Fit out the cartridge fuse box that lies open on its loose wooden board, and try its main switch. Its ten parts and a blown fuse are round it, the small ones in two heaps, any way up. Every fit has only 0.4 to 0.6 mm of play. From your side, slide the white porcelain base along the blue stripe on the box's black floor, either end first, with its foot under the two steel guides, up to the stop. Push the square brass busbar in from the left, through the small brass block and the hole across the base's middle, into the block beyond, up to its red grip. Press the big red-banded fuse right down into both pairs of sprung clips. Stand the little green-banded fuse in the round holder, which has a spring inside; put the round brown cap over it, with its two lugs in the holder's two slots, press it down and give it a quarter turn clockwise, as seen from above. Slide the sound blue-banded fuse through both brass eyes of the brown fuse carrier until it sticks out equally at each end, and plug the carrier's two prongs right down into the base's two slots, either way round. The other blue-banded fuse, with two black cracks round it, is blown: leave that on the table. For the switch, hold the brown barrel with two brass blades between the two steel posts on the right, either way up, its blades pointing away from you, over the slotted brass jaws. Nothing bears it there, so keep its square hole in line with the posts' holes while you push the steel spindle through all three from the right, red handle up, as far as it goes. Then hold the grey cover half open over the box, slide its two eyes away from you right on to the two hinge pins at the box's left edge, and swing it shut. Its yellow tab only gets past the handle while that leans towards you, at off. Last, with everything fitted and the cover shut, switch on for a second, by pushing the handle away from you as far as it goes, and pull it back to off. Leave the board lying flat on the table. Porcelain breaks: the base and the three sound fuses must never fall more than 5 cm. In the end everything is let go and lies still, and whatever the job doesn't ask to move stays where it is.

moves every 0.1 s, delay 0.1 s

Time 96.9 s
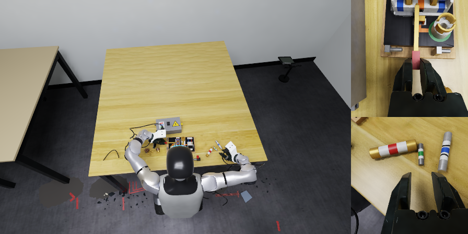C558 R567791363448563558575501566025e581728311 L476791379566575502503500400010e439732341

L506505496
L505504496
L501503496
L501503496
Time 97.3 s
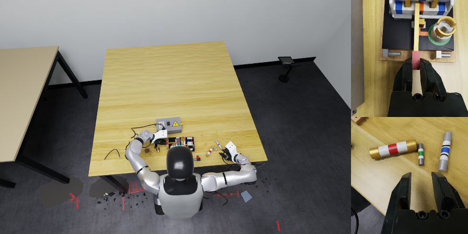C558 R567791363448563558575501566025e581728311 L478792379566575502503500400010e440732341

L501503496
L500503497
L500503497
L500503497
L500503497
L500502498
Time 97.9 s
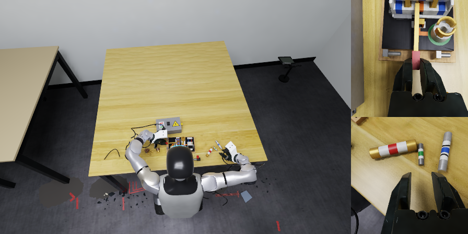C558 R567791363448563558575501566025e581728311 L478792379565576502503500400010e440732341

L500502498
L500502498
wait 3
L500501499499500500514
L500501499499500500507
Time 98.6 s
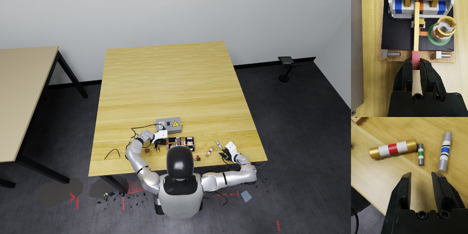C558 R567791363448563558575501566025e581728311 L478792378565576501503499400011e440732341

hold
L499495505
L499495505
L500496505
